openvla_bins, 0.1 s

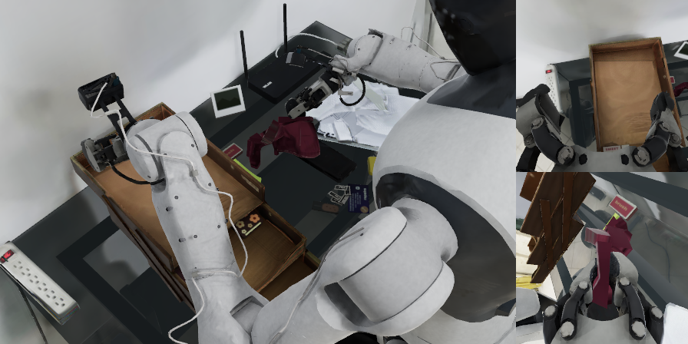R 85 -146 1433, -77 64 5, -12 -22 97, 16. L -258 -61 1053, -50 -11 86, 78 -48 40, 120. Camera 1137, 0 -63 -78

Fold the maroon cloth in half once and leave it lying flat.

128 128 128 128 128 128 26 128 128 128 128 128 128 255
